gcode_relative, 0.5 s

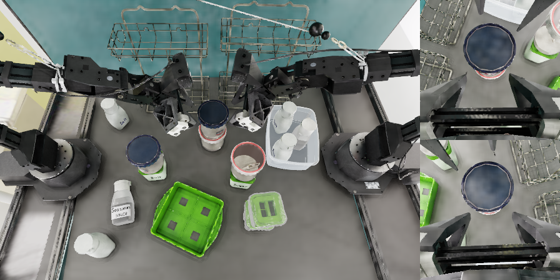R 89 -62 188, 12 62 -78, 98 -20 -1, 62. L 86 44 188, 16 -65 -74, -97 -23 -1, 63. Camera -258 -1 701, 45 0 -89, -2 -100 -1

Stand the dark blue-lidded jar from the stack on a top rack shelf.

T1 G91 G1 X0.0 Y11.8 Z-27.5 A-0.7 B0.3 C0.4 S62.2
T2 G91 G1 X1.0 Y-11.4 Z-29.6 A0.5 B-0.3 C-0.1 S63.0
